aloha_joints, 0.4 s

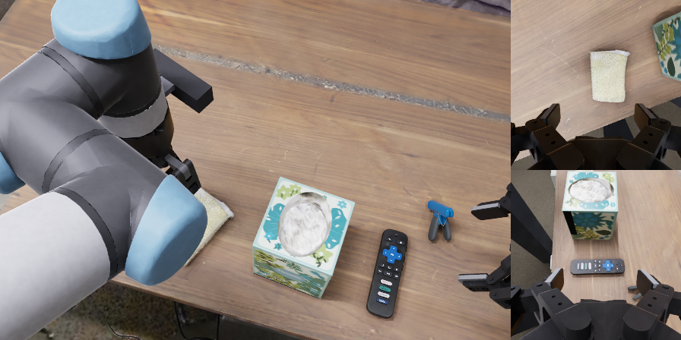R joints -212 -99 124 -97 -59 -121, 413 -200 192, 6 57 -82, 99 -11 0, 85. L joints -204 -97 124 -117 -90 1, 417 209 164, -1 0 -100, -41 -91 0, 85. Camera 150 -2 759, 46 13 -88, 26 -97 0
[-3.560, -1.688, 2.161, -2.038, -1.575, 0.010, 1.00, -3.706, -1.727, 2.156, -1.699, -1.026, -2.113, 1.00]

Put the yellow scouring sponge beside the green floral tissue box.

done
